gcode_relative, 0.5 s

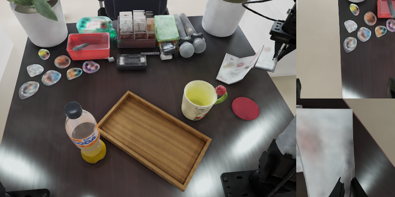R 342 -449 118, -14 0 -99, -59 -81 9, 9. L 272 357 311, 46 0 -89, 2 -100 1, 98. Camera -82 8 562, 55 -9 -83, -9 -99 4

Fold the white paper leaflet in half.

T1 G91 G1 X30.3 Y49.6 Z-24.0 A-1.4 B1.3 C0.8 S0.0
